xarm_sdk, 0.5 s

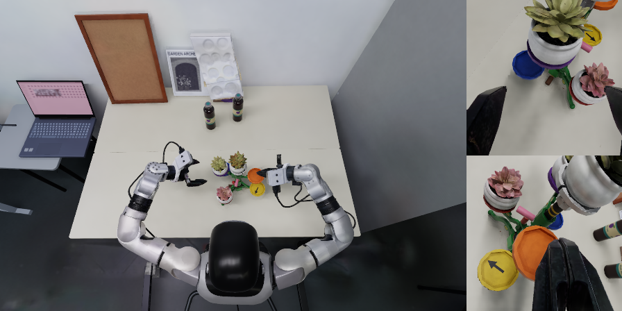R 314 -75 240, 19 83 -52, 85 13 52, 1. L 321 139 220, 27 -80 -53, -91 -40 14, 81. Camera -9 14 1030, 44 1 -90, 3 -100 1
right.set_servo_cartesian([313.6, -75.4, 239.8, 135.5, -42.7, 132.7])
right.set_gripper_position(6)
left.set_servo_cartesian([321.1, 138.8, 220.0, 165.4, -56.6, -54.0])
left.set_gripper_position(838)

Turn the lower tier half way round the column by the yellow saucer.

right.set_servo_cartesian([286.7, -91.4, 220.7, 124.3, -23.3, 151.0])
right.set_gripper_position(16)
left.set_servo_cartesian([321.1, 138.7, 220.0, 165.2, -56.5, -53.9])
left.set_gripper_position(845)
